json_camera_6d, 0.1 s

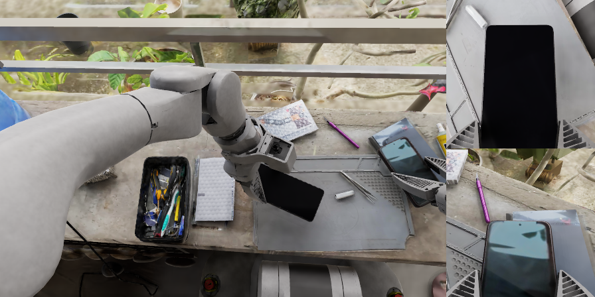R 415 48 775, -18 -22 96, 91 -41 8, 73. L 99 74 776, 36 46 81, -43 85 -30, 73. Camera 834, -8 -37 -93
{"right": {"position": [0.415, 0.048, 0.775], "rotation": [-0.376, -0.884, -0.279, 0.908, -0.412, 0.079], "gripper": 0.073}, "left": {"position": [0.099, 0.074, 0.776], "rotation": [0.831, 0.240, -0.503, -0.427, 0.854, -0.298], "gripper": 0.073}}

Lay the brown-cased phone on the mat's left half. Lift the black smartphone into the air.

{"right": {"position": [0.414, 0.047, 0.774], "rotation": [-0.378, -0.882, -0.280, 0.907, -0.414, 0.080], "gripper": 0.062}, "left": {"position": [0.098, 0.074, 0.774], "rotation": [0.832, 0.235, -0.502, -0.422, 0.855, -0.300], "gripper": 0.063}}
